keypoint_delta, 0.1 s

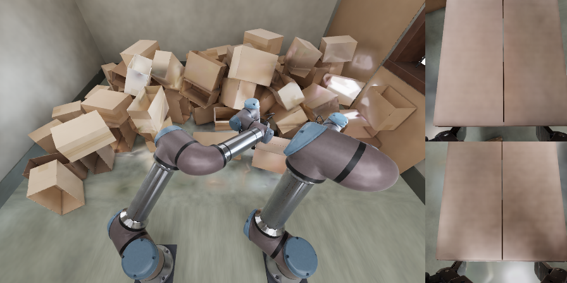R 509 850 632, -19 98 7, 35 0 94, 87. L 248 855 729, 19 98 -7, -35 0 -94, 88. Camera 1046, -2 75 66, 100 3 0

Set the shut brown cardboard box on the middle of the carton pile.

R477500511500500505497500497 L479498510501500500501500500
